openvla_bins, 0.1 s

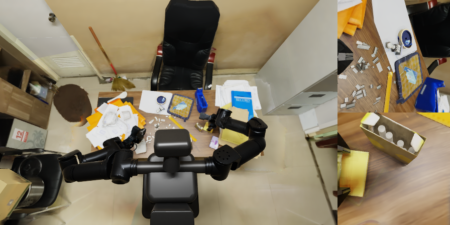R 338 118 1403, -10 37 93, 33 -86 38, 52. L -187 138 1279, 44 -39 81, 83 53 -20, 0. Camera 1388, 0 -35 -94

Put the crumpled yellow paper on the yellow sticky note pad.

128 129 130 128 128 128 109 128 128 128 128 128 128 0
